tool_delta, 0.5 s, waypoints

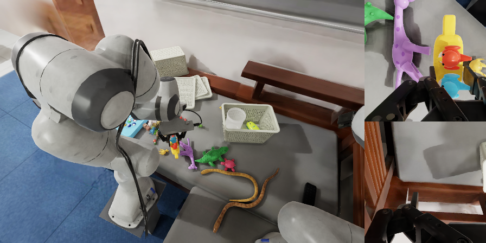R 551 485 360, 19 89 42, -92 1 39, 88. L -43 787 504, 5 97 -22, -98 1 -20, 42. Camera 859, 0 77 63, 100 0 0

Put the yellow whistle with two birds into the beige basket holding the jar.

R500500500500500500501 L519344386502492474460
